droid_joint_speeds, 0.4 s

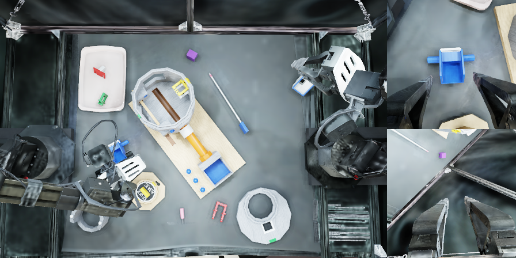R joints -37 -38 23 3 60 -103, 179 -220 350, 39 57 -72, 26 68 68, 24. L joints -19 8 33 23 75 -151, -5 222 59, 49 28 -83, 50 -86 1, 61. Camera 7 6 846, 10 -2 -99, 0 -100 2

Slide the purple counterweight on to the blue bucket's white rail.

[0.00, 0.00, 0.00, 0.00, 0.00, 0.00, 0.59, 0.04, 0.05, 0.11, 0.05, -0.15, -0.03, 0.01]
